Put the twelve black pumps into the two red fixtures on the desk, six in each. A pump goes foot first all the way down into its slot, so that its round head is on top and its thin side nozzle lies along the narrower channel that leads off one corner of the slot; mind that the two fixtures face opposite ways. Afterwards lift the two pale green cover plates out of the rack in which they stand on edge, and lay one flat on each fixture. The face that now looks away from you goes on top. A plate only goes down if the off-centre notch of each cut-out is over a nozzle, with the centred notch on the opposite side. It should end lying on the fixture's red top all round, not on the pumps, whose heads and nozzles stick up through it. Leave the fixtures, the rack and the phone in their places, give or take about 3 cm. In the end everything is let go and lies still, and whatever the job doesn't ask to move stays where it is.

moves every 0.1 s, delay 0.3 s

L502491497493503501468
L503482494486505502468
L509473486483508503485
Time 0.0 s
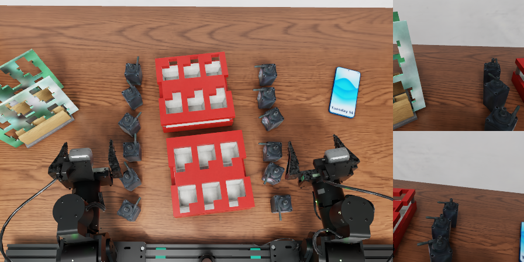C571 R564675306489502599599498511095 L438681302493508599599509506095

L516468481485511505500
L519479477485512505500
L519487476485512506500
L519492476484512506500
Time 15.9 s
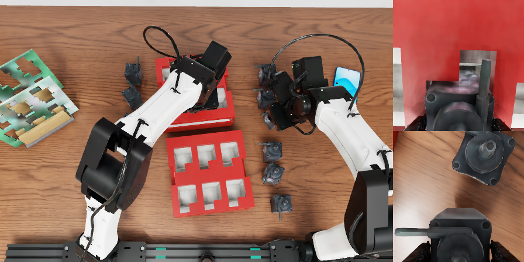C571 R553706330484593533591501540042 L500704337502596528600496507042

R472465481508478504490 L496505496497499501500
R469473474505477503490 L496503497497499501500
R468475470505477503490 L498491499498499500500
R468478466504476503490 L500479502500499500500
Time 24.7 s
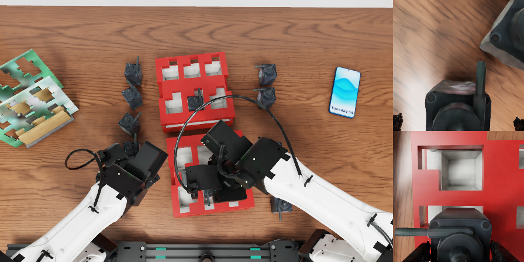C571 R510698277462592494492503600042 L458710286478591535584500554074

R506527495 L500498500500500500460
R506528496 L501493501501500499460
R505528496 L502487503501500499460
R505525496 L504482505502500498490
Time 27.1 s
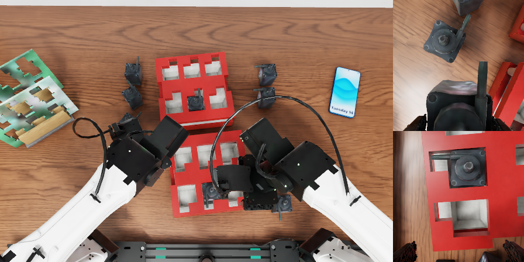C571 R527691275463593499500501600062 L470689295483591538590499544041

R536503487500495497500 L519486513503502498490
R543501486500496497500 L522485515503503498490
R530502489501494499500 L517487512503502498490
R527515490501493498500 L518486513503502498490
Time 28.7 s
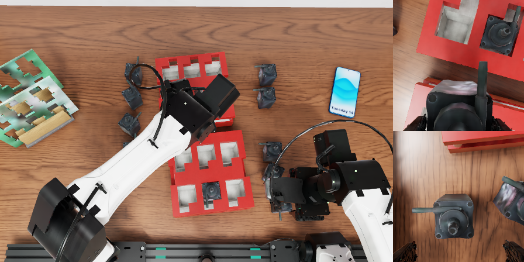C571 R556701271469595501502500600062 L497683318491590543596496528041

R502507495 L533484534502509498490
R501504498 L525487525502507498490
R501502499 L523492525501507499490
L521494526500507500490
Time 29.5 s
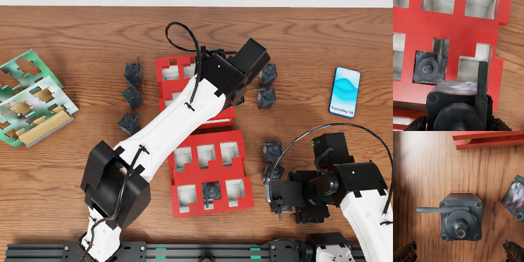C571 R557703269470595499500501600062 L512682334496590543599497515041

L504504506
L502506505
L500508501
L500507502500501500490
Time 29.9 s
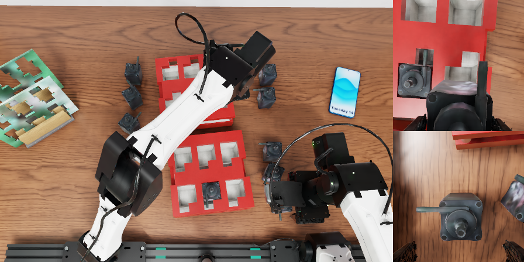C571 R557703269470595499500501600062 L515684338498590543599498510041

L500506502
L500506502
L500505502
L500502501
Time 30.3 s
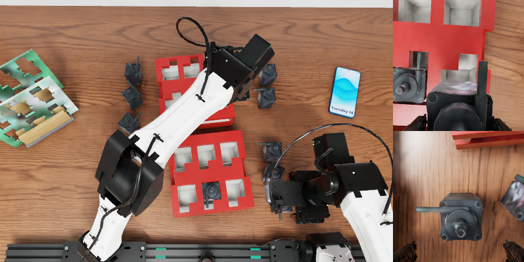C571 R557703269470595499500501600062 L515687338498590543600498509041

hold
hold
L500499502
L500499502
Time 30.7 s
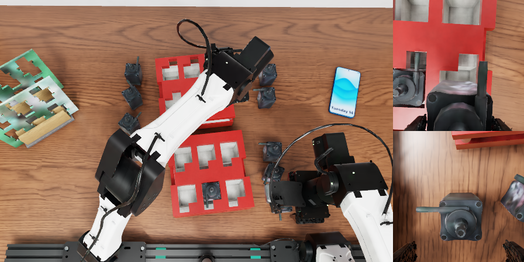C571 R557703270470595499500501600062 L515689338498590543600498509041

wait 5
R501507498500501500509 L500501502500501500490
R503514495500501500509 L500503503500502500490
R502517494 L501508503499502501490
R501515497 L500513501498501502490
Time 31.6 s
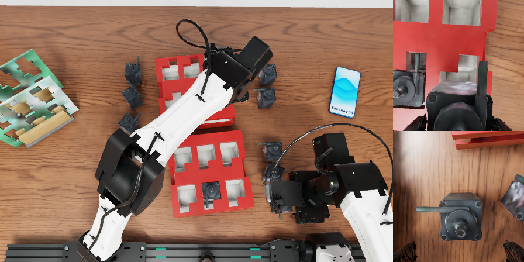C571 R557704270470595500501501600064 L515689339498590543600497509041

R500509499 L500513500498501502490
R500509498 L501512499
R500509499 L500510499498500501490
R500509498 L500510499497500502490
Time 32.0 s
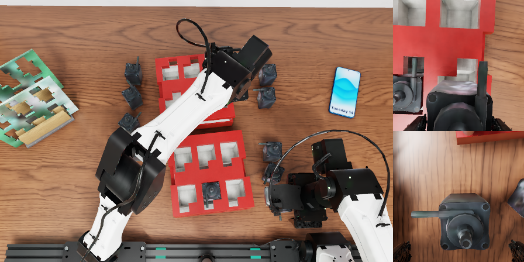C571 R557709269470595500502500600070 L515690340499590543600498508041

R499508500 L499508498
R498508501 L500505499
R498508502
R498507502 L500498500
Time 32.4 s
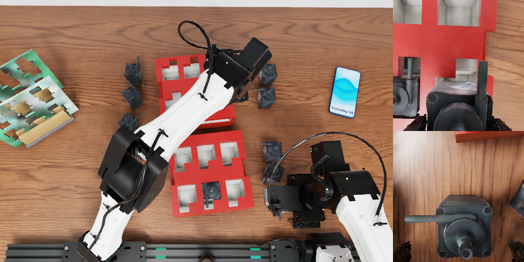C571 R557712269470595501502499600070 L516694340498591542600499507041

R498505500 L500498499
R498503499 L500498499
R498502498 L501497501
R498501498 L501497501
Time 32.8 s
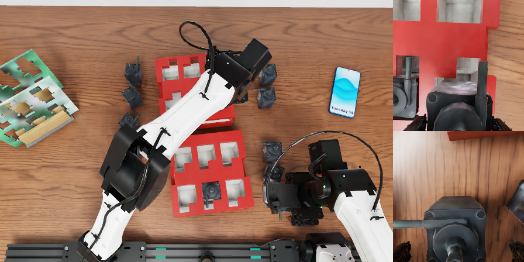C571 R557714271470595502502499600070 L515694340497591541600500507041

R498501498 L501498501
R498501498
R499501498
hold
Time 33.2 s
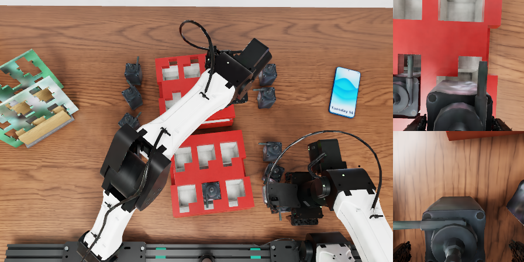C571 R557714271470595501502499600070 L515694340497591541600500507041

hold
hold
R500500499500500500460 L499506500502500498490
R500500500500500500460 L498513499503500497490
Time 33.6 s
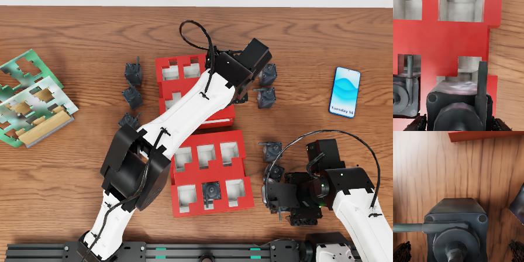C571 R557714270470595500502500600070 L515694340497591541600500507041

R500499500500500500460 L495521495
R500498500500500500460 L496520494
R500487504502500500460 L496514495
R500475509504500500460 L497513496
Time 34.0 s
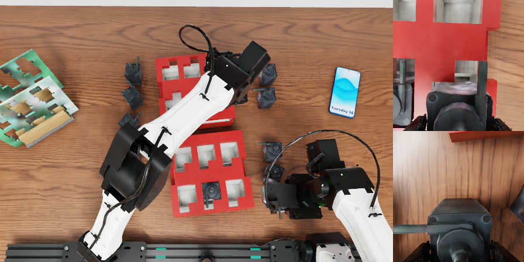C571 R557714270470595500502501600042 L516698340499591542600498507041

R499461511505500500490 L496510496
R498450515508499501490 L496508495
R498462513507499501490 L496506495
R491465508507499501490 L496505495500500501523
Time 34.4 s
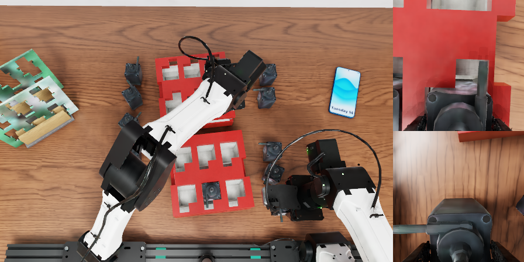C571 R557711269470595498502503600042 L516704340499590543600497507041

R485462502505498502490 L496505496500500501523
R481456501505499502490 L497505496500500501519
R474459503506501503490 L488505495499499504500
R468464502505502503490 L488503495499499504500
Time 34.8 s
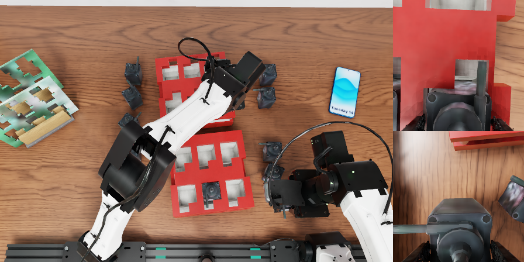C571 R556701269470595499500501600042 L517704340501590544600495507052

R465466500503503503490 L488502496499499504500
R473471501502505503490 L488501496499499504500
R474473510501506502490 L490491498500499503500
R472474518501505502490 L492481500501499502500
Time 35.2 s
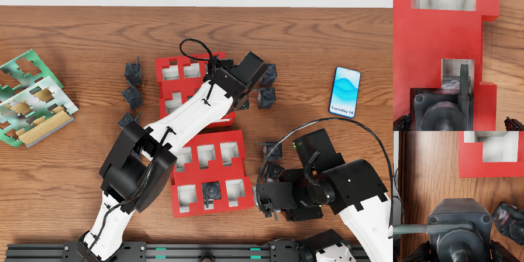C571 R547691268469595500493498600042 L518704341503590544600494506062

R467471523502504502490 L495472503
R474476520503503502490 L500470507504499498500
R475490522503502502490 L491467503505496499500
R475504525502501502490 L479465497503493500500
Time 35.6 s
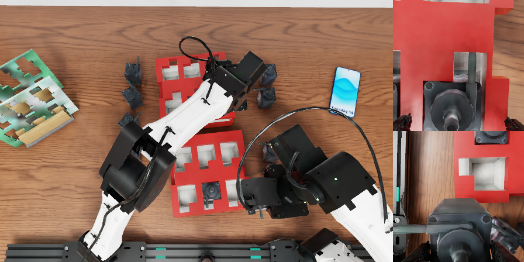C571 R538684269469595499494500600042 L516703339500591542600497507062

R478507523 L478463497504493500500
R487515514 L474466498506492498500
R493523508503500502490 L469475496505491499500
R498523502 L471487492503492501500
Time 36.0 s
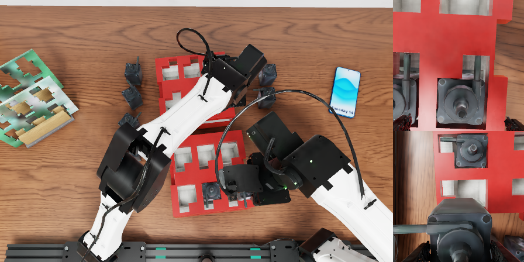C571 R529686276469595498495501600042 L513696339497591541600499510062

R501513498 L468495490502492502500
R499502501 L464499488501492502500
R498499502 L456495490502490502500
R498498502 L451489494503489501500
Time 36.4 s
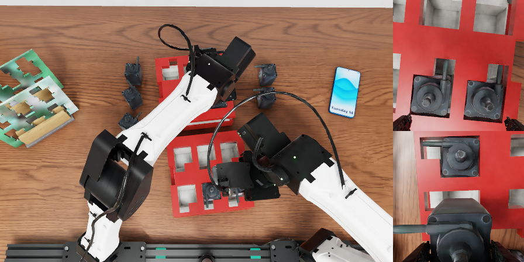C571 R528692278468595499495499600042 L506691339496590544599497515062

R498498502 L451487495504489501500
R499498502 L463490495504491500500
R499498501 L464492498503492501500
R499499501 L461494500503491501500
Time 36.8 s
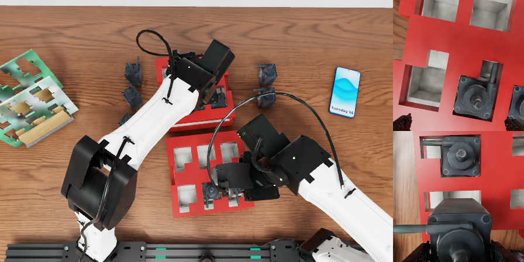C571 R528693278468595500495499600042 L492690337489590543597499525062

L453493502503490502500
L462493500503492502500
L464492503503493502500
L464493506502494502500
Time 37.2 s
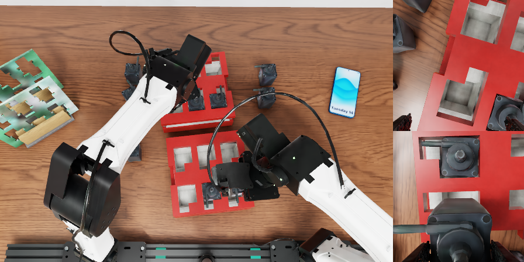C571 R527693278468595500495498600042 L482689338486589543594499533062

L457493509502492502500
L466493507502494502500
L472502508503494502500
L476509509503494502500
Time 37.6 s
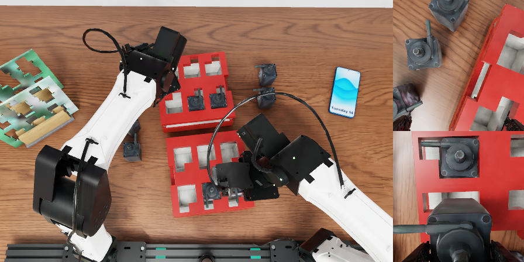C571 R527693278468595500495498600042 L468687341480589542590499544062

L474515507502493502500
L477520501499494503500
L485527496497497503500
L492529494497498503500
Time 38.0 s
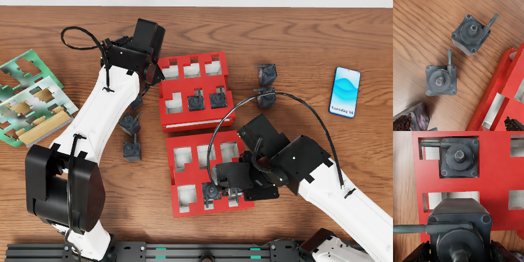C571 R527693278468595500495498600042 L461686345478587545587496550062

L495529492496499503500
L495526491496499503500
L495523492497498502500
L495522492497498502500
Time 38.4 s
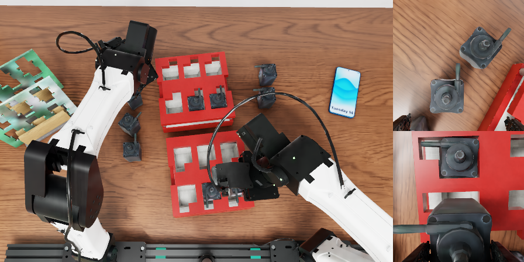C571 R527693278468595500495498600042 L458690347476586545585496553062

L495522492497498502500
L495523491497498502500
L495521491497498502500
L495517491497498502500
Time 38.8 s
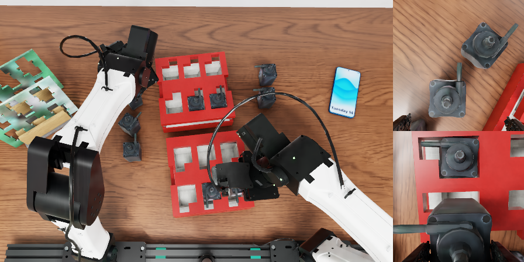C571 R527693278468595500495498600042 L457694347476586545585496553062

L496514492497498502500
L496513492497498502500
L496513493497498502500
L497511494498499502500
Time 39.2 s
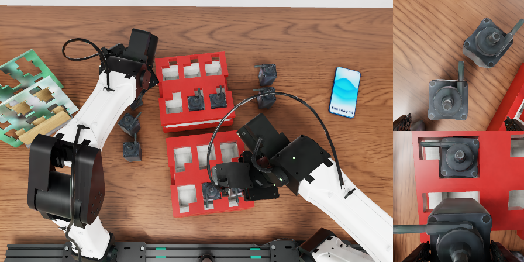C571 R527693278468595500495498600042 L457696346476586545585497553062

L498506496
L499502498
hold
hold
